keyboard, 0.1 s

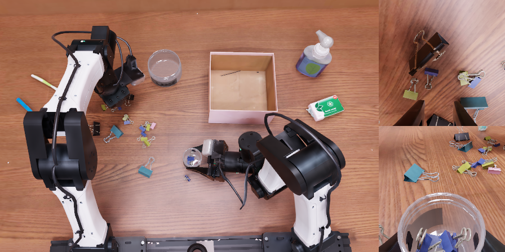R 5 878 210, -94 30 14, 15 1 99, 50. L -214 835 372, 0 100 -1, 64 0 -77, 24. Camera 908, -1 94 33, 100 1 0

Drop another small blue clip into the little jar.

R> x6 L> a1 f7 s1
